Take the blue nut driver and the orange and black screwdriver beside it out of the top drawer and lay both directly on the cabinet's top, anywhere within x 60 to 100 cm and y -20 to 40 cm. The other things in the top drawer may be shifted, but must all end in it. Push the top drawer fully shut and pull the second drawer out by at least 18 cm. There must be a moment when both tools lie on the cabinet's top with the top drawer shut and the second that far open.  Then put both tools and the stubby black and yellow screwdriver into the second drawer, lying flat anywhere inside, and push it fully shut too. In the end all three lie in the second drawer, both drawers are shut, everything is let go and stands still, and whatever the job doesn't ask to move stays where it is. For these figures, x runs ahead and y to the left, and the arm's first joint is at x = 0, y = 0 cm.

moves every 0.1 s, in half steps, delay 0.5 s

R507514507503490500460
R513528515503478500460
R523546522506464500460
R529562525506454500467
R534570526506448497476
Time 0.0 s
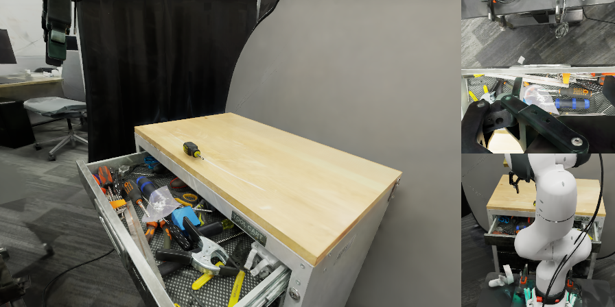C524 R426513354495596472438519576089e372426269

R536570527506444497486
R536570527506444497495
R536568527506442497500
R537566526506442497500
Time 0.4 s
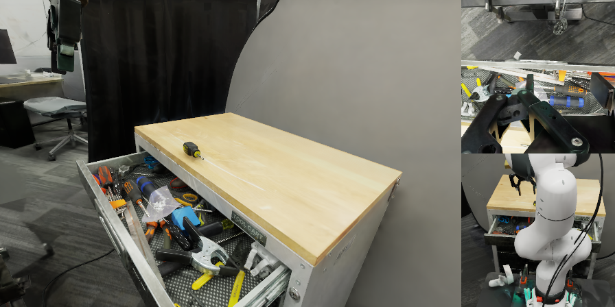C524 R428517357497597475429516569057e374426271

R537566526507444499500
R537566526507444499500
R537566526507444499500
R537568526506442497500
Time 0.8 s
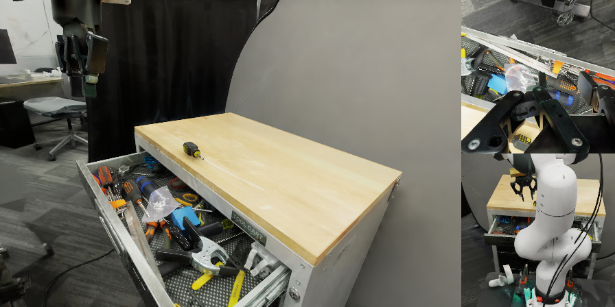C524 R433528362504598478414514549042e378426275

R536568527506442497500
R534568529506444497500
R534566529507444499500
R535568530507444499500
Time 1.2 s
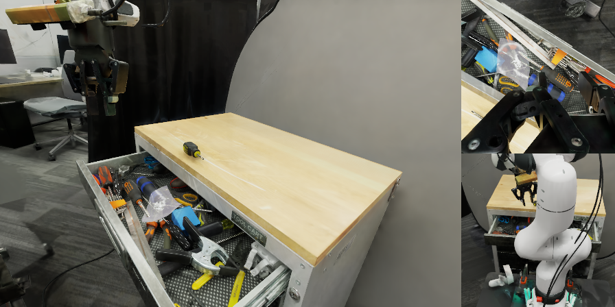C524 R438538367508598484404512525042e382427278

R537568529507444499500
R536570527506444497500
R533572524506442497500
R530572521507442496500
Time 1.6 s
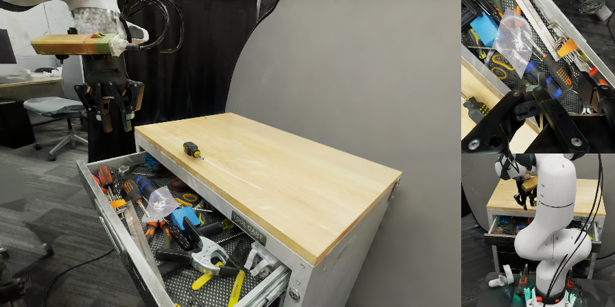C524 R442547371512599491401512499042e387428283

R529568517507446499500
R524552508506460497500
R521544505504464499500
R517536504504468496500
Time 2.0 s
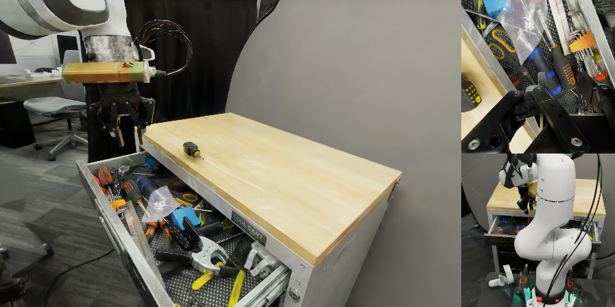C524 R446556375513599497404512476042e392429288

R513532502504470496500
R511528501503474497500
R511524498503478497500
R511520498503480497500
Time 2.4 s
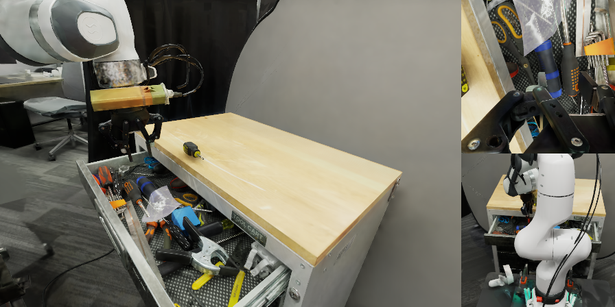C524 R450567379513599505412513454042e398432293

R509520498503482497500
R507520496503482497500
R507520496503482497500
R507514496502484496500
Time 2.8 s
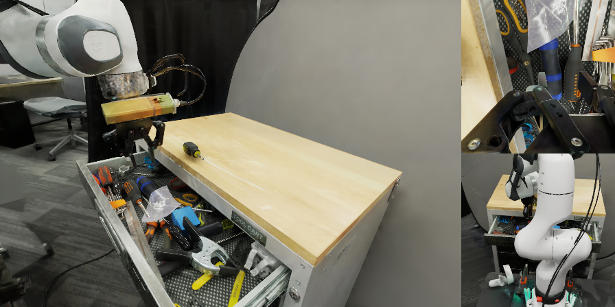C524 R450571380512599508418514444042e401434295

R506510495500488497500
R504504496500492497500
R504500496500494497500
R504500496501494499500
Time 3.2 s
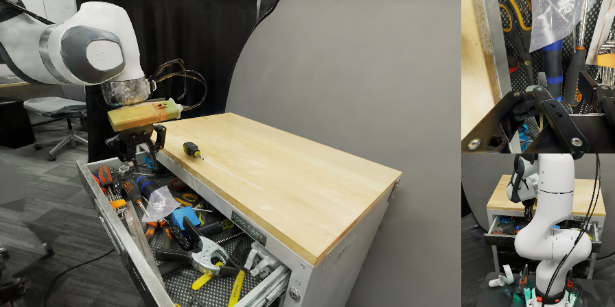C524 R451574380512599510422515440042e403435296

R504500496501494499500
R504500496
R502500496
hold
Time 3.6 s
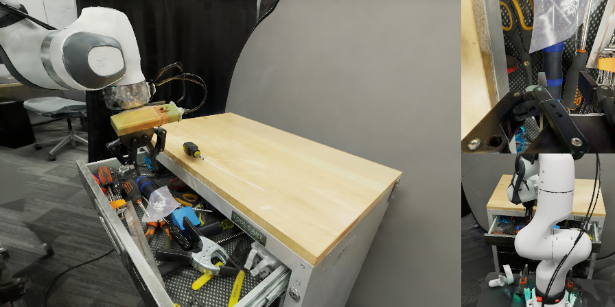C524 R451575380511599510424515437042e404435297

hold
hold
hold
hold
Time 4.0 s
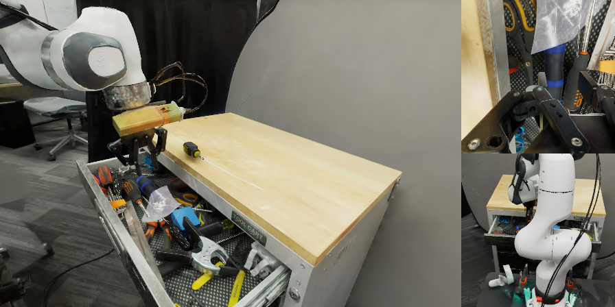C524 R452575380512599511425516436042e404435297

hold
R503522503502500496500
R505548509
R505570512503502494500
R505580514503506497500
R502566514503506500500
R505556517501506499500
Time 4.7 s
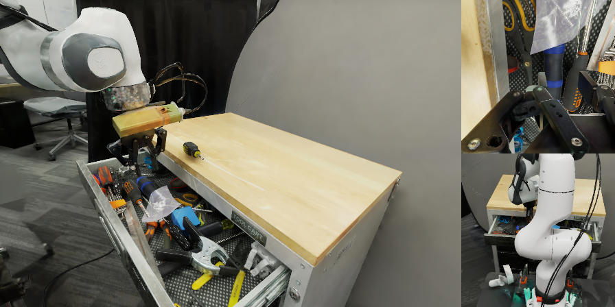C524 R452575380512599511426517434042e405436297

R510546520501506499500
R513540520500506497500
R512532519500506500500
R511530517500506500500
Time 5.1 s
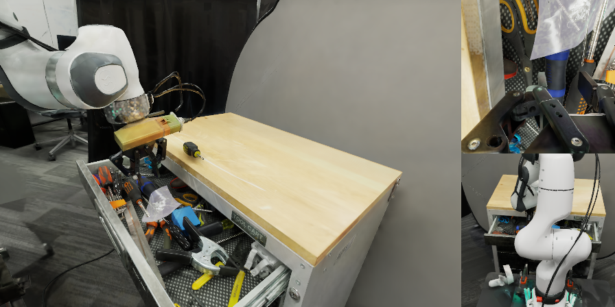C524 R452584379514598513428519433042e408439301

R512526516499508499500
R511528515499508499500
R509528513499506499500
R506530513499506499500
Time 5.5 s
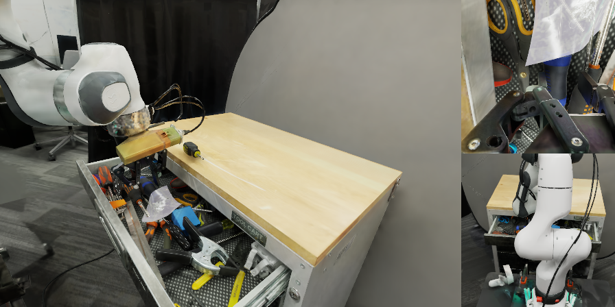C524 R452590380514598514428520433042e411442304

R505528512500506500500
R504524510500506500500
R504520510499506499500
R505514509497506500500
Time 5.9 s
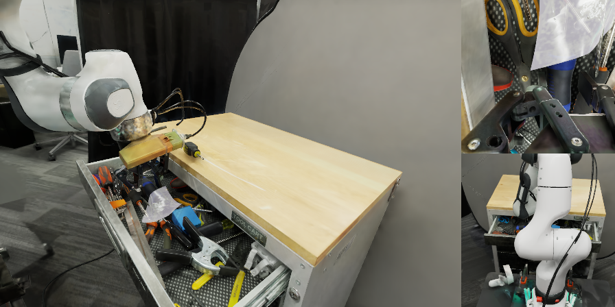C524 R453592381514598514428520434042e413444306

R502512509497506500500
R502512509497506500500
R502512509497506500500
R504510507
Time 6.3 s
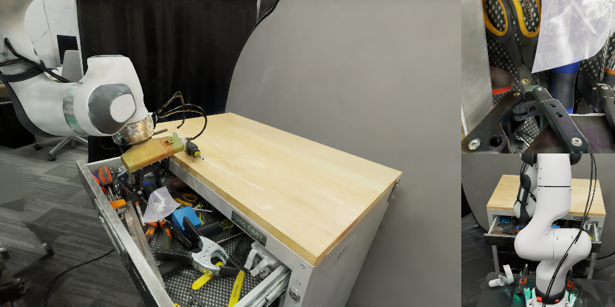C524 R454594381514598514428520434042e414445307

R506506503
R504502499
R504500496
R502498496
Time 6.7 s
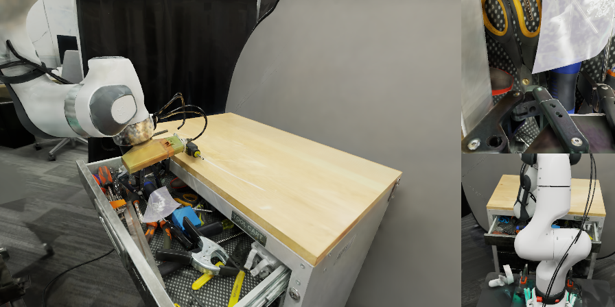C524 R454595382514598514427520434042e414446308

R500496497
hold
hold
hold
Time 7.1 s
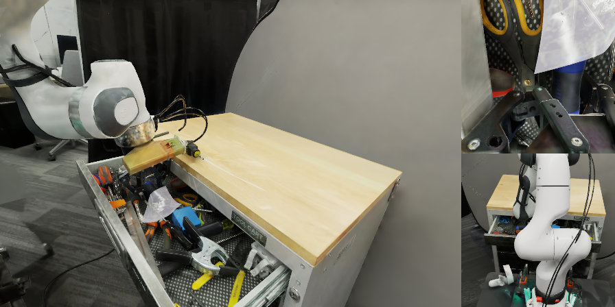C524 R454596383514598513426520435042e414447310

hold
hold
hold
hold
